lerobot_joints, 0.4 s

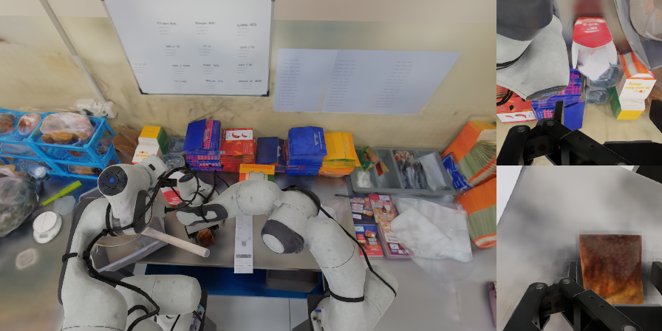R joints 45 48 15 -87 3 114 31, 293 241 12, -37 -16 -91, -40 92 1, 76. L joints 2 -64 7 -161 6 127 4, 352 364 398, 51 3 -86, -1 100 3, 88. Camera -141 23 1230, 57 3 -82, 4 -100 -1
{"right_j1.pos": 45.2, "right_j2.pos": 47.9, "right_j3.pos": 14.7, "right_j4.pos": -86.7, "right_j5.pos": 2.6, "right_j6.pos": 114.0, "right_j7.pos": 30.7, "right_grip.pos": 86, "left_j1.pos": 2.5, "left_j2.pos": -64.0, "left_j3.pos": 7.3, "left_j4.pos": -160.5, "left_j5.pos": 5.9, "left_j6.pos": 127.4, "left_j7.pos": 3.8, "left_grip.pos": 100}

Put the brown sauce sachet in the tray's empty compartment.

{"right_j1.pos": 45.1, "right_j2.pos": 47.6, "right_j3.pos": 14.7, "right_j4.pos": -87.1, "right_j5.pos": 2.4, "right_j6.pos": 113.8, "right_j7.pos": 30.7, "right_grip.pos": 86, "left_j1.pos": 2.5, "left_j2.pos": -64.0, "left_j3.pos": 7.3, "left_j4.pos": -160.5, "left_j5.pos": 5.9, "left_j6.pos": 127.4, "left_j7.pos": 3.8, "left_grip.pos": 100}
